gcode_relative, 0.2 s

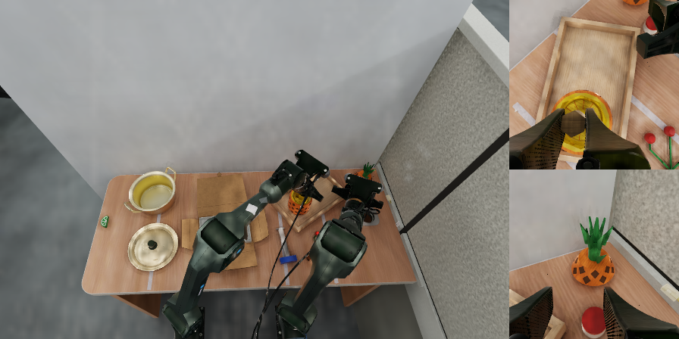R 404 -422 94, 77 -39 -51, -44 -90 3, 40. L 378 -216 154, 34 -33 -88, -70 -72 0, 17. Camera -122 -37 1001, 56 -2 -83, -3 -100 0

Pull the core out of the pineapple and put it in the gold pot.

T1 G91 G1 X-11.0 Y11.6 Z2.1 A0.3 B1.7 C0.5 S39.8
T2 G91 G1 X-0.2 Y3.1 Z14.0 A-0.3 B-0.3 C0.4 S3.8
